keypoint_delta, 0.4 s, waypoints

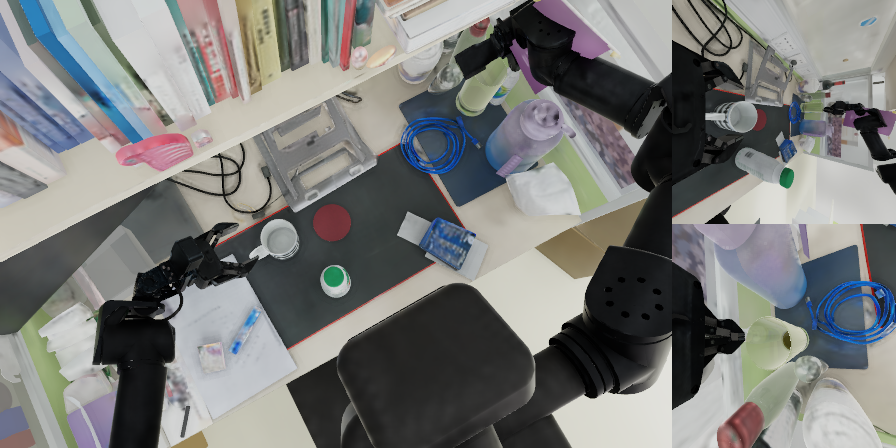R 390 985 546, 28 95 13, -39 -1 92, 0. L -184 995 154, 74 47 48, 55 0 -84, 72. Camera 1154, 0 98 19, 100 0 0

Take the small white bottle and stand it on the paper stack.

R506495496514502461478503533 L500500500497500504503500496
